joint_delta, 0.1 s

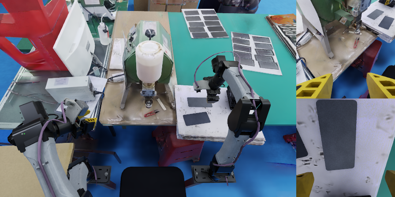R joints -2 111 101 -72 -2 -93, 400 -318 146, 14 3 -99, 99 2 14, 88. L joints 31 48 68 -88 57 64, 169 251 305, 61 -62 -50, -71 -71 1, 43. Camera -115 40 868, 55 -3 -84, -1 -100 2

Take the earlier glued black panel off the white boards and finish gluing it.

R494561534443505504500 L500500500500500500499
